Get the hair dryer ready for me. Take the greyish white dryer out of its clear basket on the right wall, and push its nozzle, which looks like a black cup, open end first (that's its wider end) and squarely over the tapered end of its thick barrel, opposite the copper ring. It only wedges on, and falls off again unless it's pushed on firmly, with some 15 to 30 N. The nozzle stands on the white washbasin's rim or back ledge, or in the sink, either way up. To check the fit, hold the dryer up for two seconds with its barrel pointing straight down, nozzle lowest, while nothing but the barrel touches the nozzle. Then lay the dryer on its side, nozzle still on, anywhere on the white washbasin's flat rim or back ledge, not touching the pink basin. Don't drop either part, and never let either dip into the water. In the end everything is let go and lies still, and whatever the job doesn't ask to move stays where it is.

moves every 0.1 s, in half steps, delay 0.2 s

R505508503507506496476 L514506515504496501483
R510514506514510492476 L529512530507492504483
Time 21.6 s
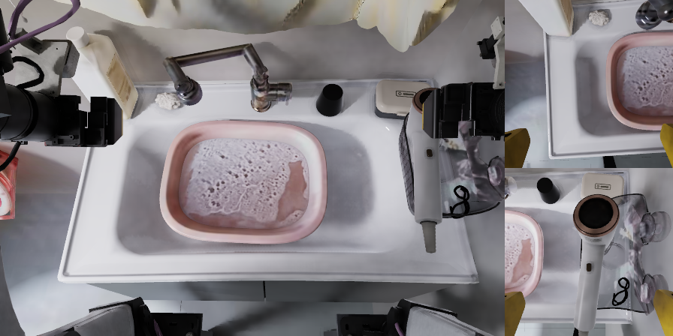C565 R570613320501588547600500498095 L433614323501589546600501496094

R506540490521516486487 L570536546510494506490
R499552480528518482500 L599550554510498508500
R493568465534518481500 L619564560515496509500
R495574464541520481500 L621566567519494509500
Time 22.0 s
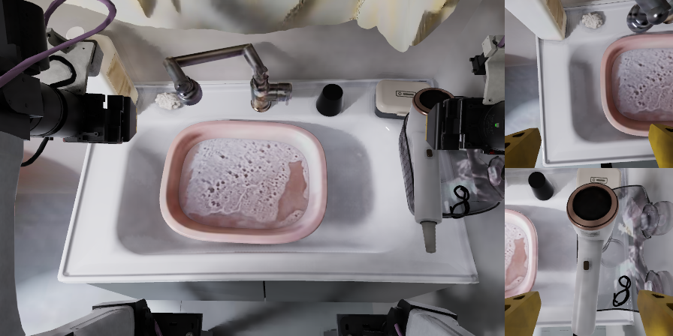C565 R569621317505588548600498495071 L441619327501589546600503493078

R498578476545518482500 L622570571523488510500
R497578488545516484500 L625572575525486510500
R506554513538514488500 L629570572532484510500
R514530531528512490500 L632564569537484509500
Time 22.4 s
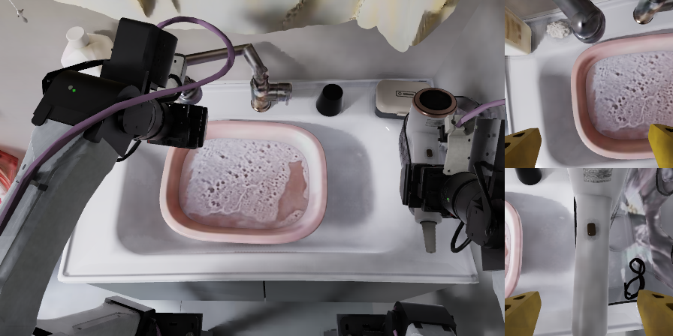C565 R566639306514581557599490490071 L464633333499587549599509486078

R518498539523512494500 L634558568539484508500
R513484532520508497500 L637552571541484506500
R508480523516506498500 L636548578542484501500
R507484517512504497500 L638536584543484499500
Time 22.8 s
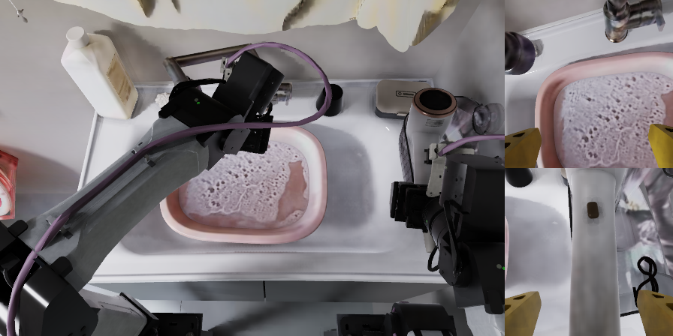C565 R566648307519575564598487485071 L488647341493581558597518486078

R507488513508504498500 L641524595542484493500
R507490511508504498500 L641520601539486492500
R504492507506504498500 L632530608532488489500
R503496505 L622542609527490491500
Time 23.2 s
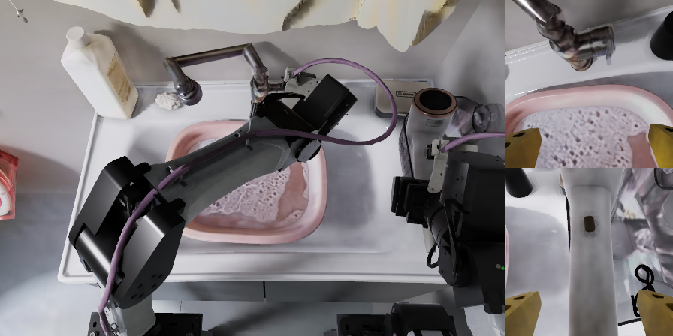C565 R567646308520572566598488484071 L511659352490572568597522491078

L603552609522490490500
L590556607518492489500
L562546585512494491500
L540534566511494493500
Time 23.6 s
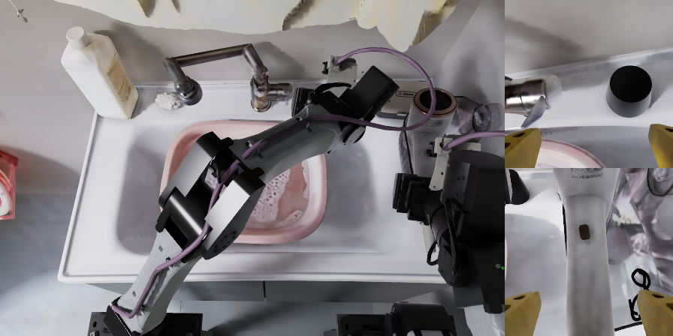C565 R567645309522570568597487481071 L532669369492565576598517495078

L513516540507494496500
L500504525504494499500
L493500514
L494500510
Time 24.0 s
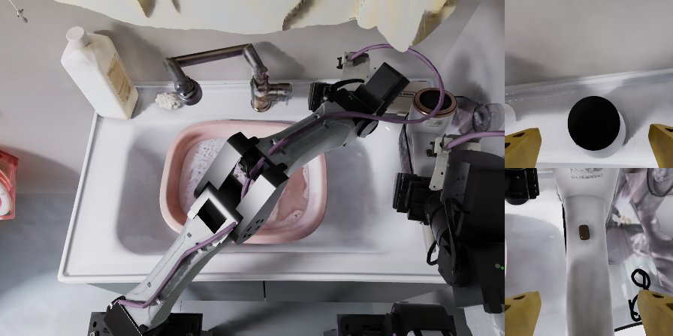C565 R567645309522570568597487481071 L540674377495562578599513496078

L491508506
L489512505
L489512505
L491508504
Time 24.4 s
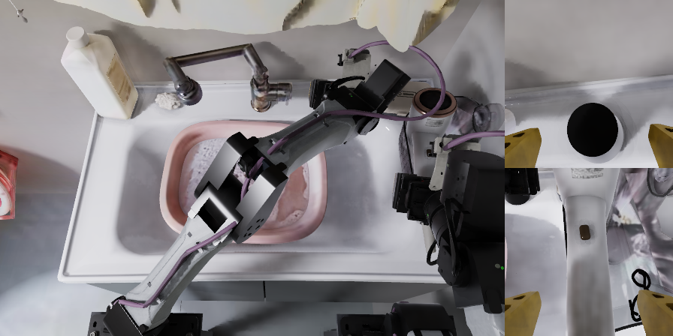C565 R567645309522570568597487482071 L541673378495561579599512497078

L495502503
L499496502
L500496500
hold
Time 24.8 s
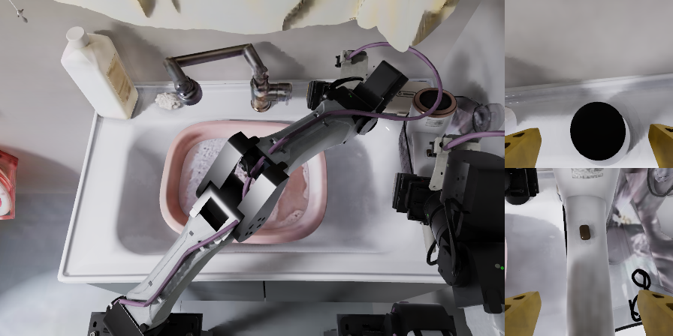C565 R567645309522570568597487482071 L539675379493562578599514498078

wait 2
R501504512502498499500 L509508502501502496500
R504508524504498501500 L515518502499504490500
R507518533 L514534507498504486500
R508522539506498500500 L511552510493504483500
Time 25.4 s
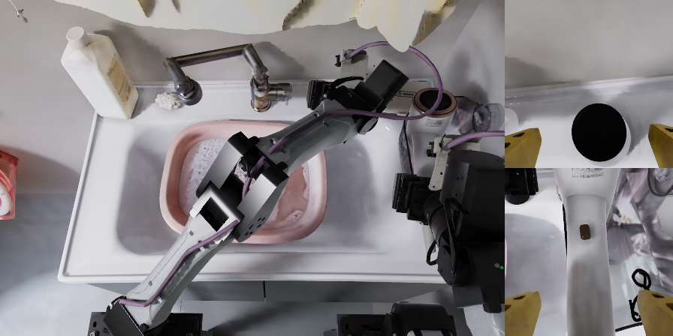C565 R567646310522570568597487482071 L539674379493561579599513499078

R510522539506498500500 L505570511490506484500
R512522538506498500500 L501576512488506485500
R511516534506498500500 L500568506488506487500
R508512531506496500500 L503556503491506488500
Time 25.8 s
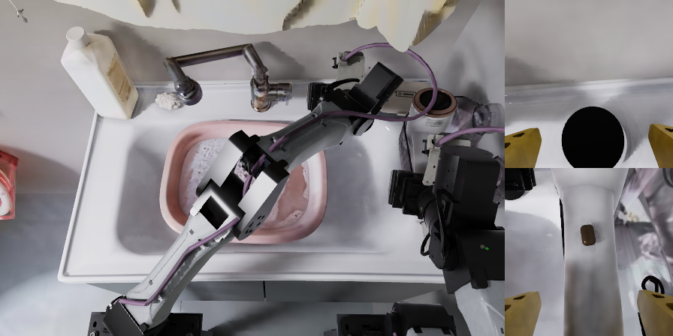C565 R568652313522572566597487482071 L540679381496562578600508499078

R504504522506496500492 L510536497493506489494
R504500515506496500492 L514524496496506491494
R502502508504498501460 L513518494496506493460
R501504504502498501460 L509520496497504495460
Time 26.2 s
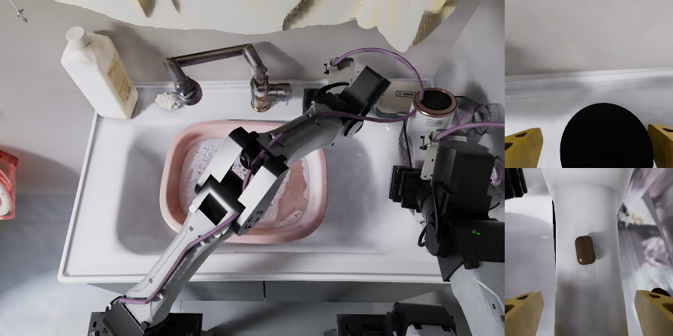C565 R570656317522572566597487481065 L538685382498565576600504499074

R498506501501498502460 L507520494495504497460
R498506501501498502460 L507520494495504497460
R498506501499498502460 L507520494496504499460
R500506500499498502460 L505520495
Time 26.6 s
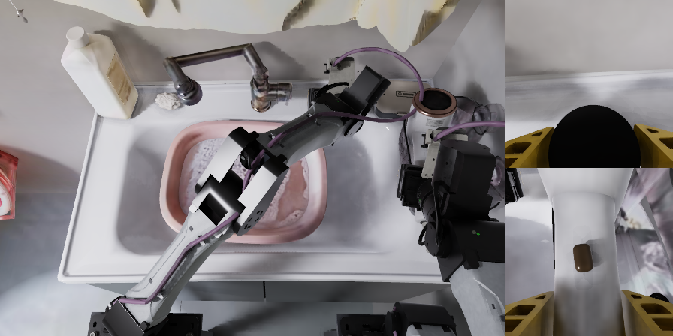C565 R570655318523571567597487481045 L539685382499564577600503499055

R498506501 L498500486499502511490
R498506501 L491478480499500521490
R498504501 L493454473502498524490
R498504501 L494428469505496526490
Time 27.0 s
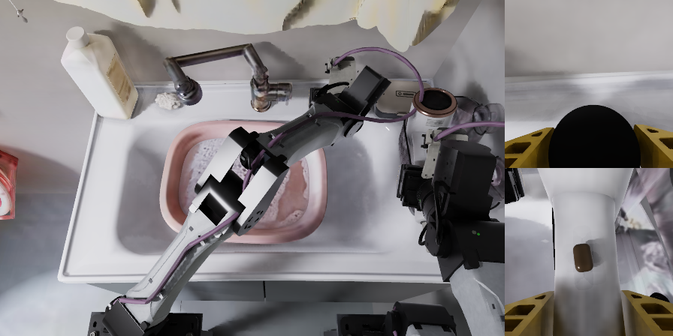C565 R570655318523571567597487481045 L539685383500564577600502498055

R498504501 L483412442497496521490
R498504501 L468398419492494517490
R498504501 L437380386484494510490
R498504501 L417362367480490503490
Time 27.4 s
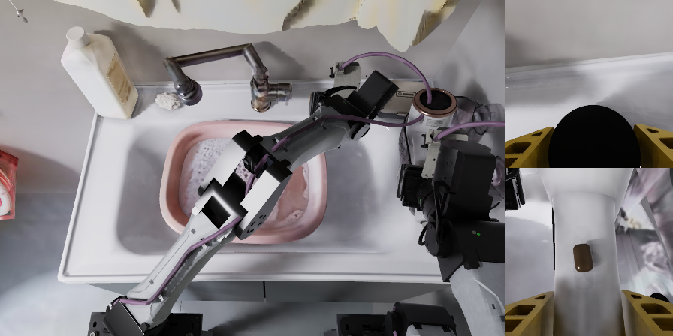C565 R570655318522571567597487481045 L538684377494567574599511498055

R499468513518498497490 L397362362477488498490
R503430526536498495490 L390372364474486495490
R500410531530498496490 L372402368467484494490
R497390536520498497490 L359428372462482498490
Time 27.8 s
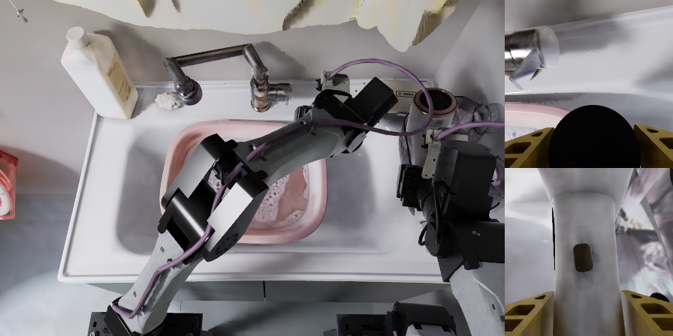C565 R570655317522570568597487481045 L526672357489576564599515499055

R493354553518498497490 L346446379458478499490
R492320564520498497490 L335452391455476502490
R492324564524498498490 L328460398452474500490
R494344555524500498490 L327466401451474501490
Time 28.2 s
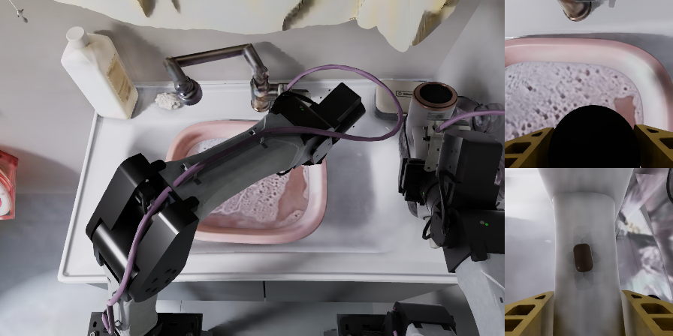C565 R569649319521573565598487483045 L505664337486588546599514504056

R498388538522502498490 L326476405448476499490
R500422523520502499490 L326484412446480498490
R503436518520504499490 L324492422443482494490
R505434519524504498490 L327496432442486491490
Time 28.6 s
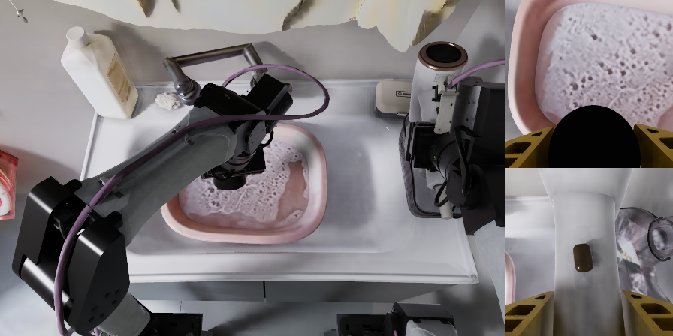C565 R568635325520572566598487485045 L478662326482596520597514519056

R505428526528504497490 L330504444442490482490
R505424528530504496490 L334510451442494476490
R505426528528504497490 L340524457442496468490
R505434526526504497490 L347532468444496461490
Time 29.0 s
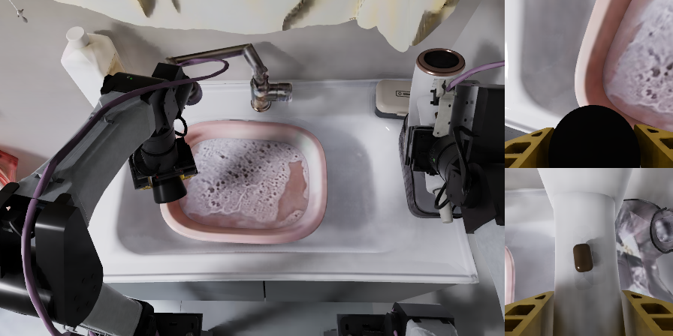C565 R568636324520574564598487485045 L448665320488599491593514533056

R505452519522502496490 L362534485456496458490
R503474512514502498490 L373538496464496458490
R501490504 L416532493475500467490
L452524492481504474490
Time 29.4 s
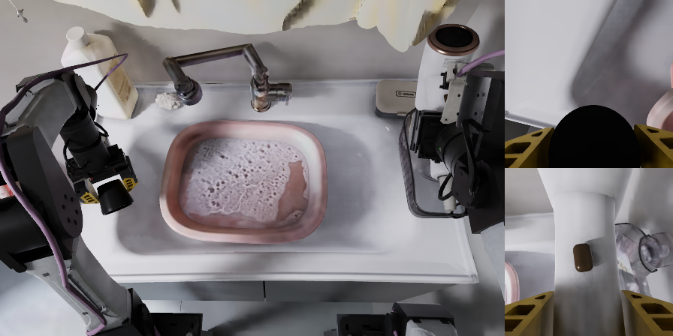C565 R568628327521567571598487483045 L420677319509593464590508543056

R500504500 L491508482485508483490
R500506500 L508502483489510489490
R500506500 L510490483492508492490
R500506500 L510490483492506494490
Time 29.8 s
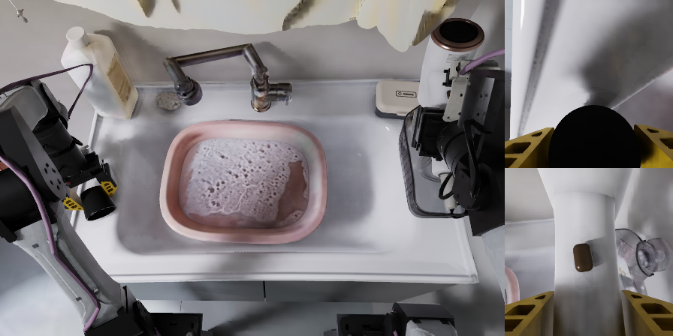C565 R568626328522565573598487482045 L410686319520588458589502545056

R499506498 L510490483492504494531
R499506498 L510490483492504494531
R499506498 L510490483490504494527
R499506498 L509484485493506496500
